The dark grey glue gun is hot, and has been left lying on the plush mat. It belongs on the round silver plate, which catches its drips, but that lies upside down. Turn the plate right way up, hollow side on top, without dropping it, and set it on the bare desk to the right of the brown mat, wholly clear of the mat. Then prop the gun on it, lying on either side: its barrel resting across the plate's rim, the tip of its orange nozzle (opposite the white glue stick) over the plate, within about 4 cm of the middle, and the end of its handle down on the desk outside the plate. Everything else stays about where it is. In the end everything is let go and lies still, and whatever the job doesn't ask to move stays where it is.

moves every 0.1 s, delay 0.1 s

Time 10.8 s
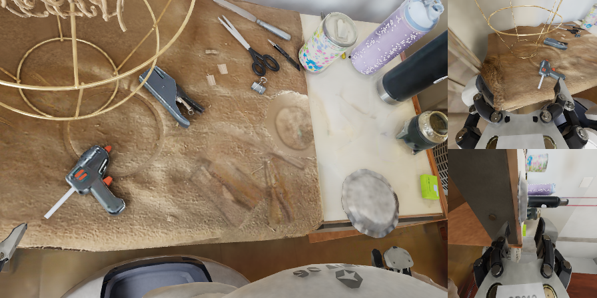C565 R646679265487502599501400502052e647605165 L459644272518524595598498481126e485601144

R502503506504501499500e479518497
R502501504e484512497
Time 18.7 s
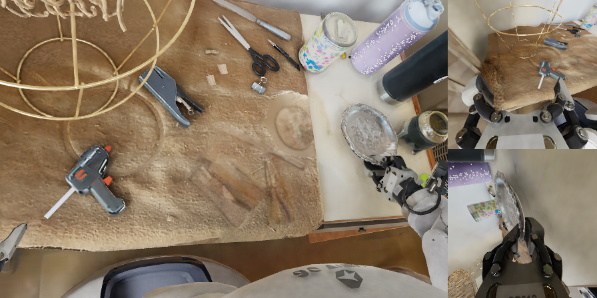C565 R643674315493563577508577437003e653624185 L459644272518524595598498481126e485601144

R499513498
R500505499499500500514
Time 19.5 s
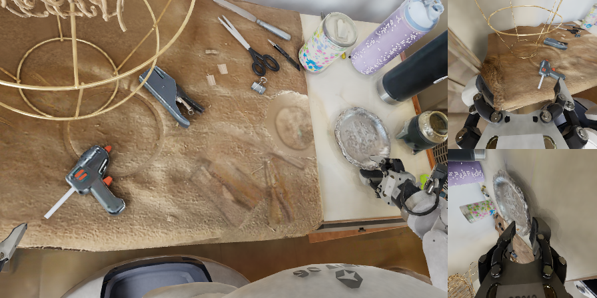C565 R643673311494569572508572431030e653623185 L459644272518524595598498481126e485601144

R502469492482500497507e530487525
R501474505492499498505e528487524
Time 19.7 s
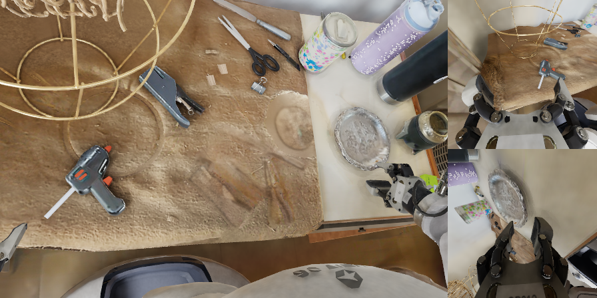C565 R643669307494578562507563422037e655621185 L459644272518524595598498481126e485601144

R502490503499498497500
R501502498
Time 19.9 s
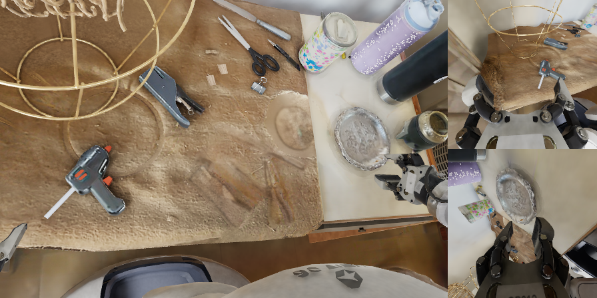C565 R643664308495580560509560420040e661618189 L459644272518524595598498481126e485601144

R500502499
R500502499
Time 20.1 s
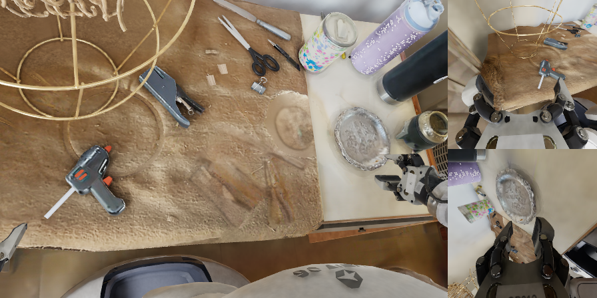C565 R643664308495580560509560420040e661618189 L459644272518524595598498481126e485601144

R500502499
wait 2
R491500499501493497500
R482498499502485494500
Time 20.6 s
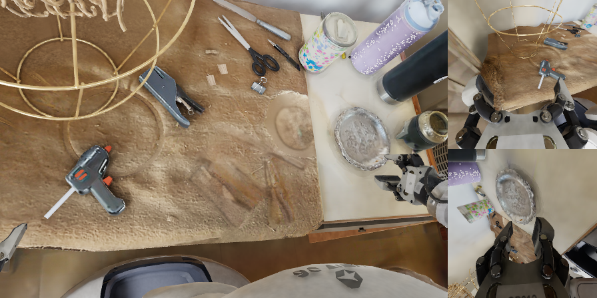C565 R643664308495580560511560421040e662617189 L459644272518524595598498481126e485601144

R477497498502481493500e531462514
R477498498502482492500e531460518
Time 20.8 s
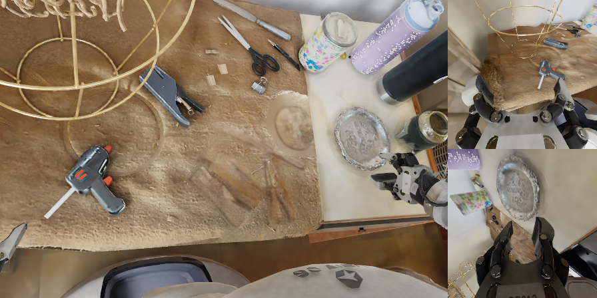C565 R638663309492579561523561424040e666612191 L459644272518524595598498481126e485601144

R478499497502482492500
R477498498502481492500
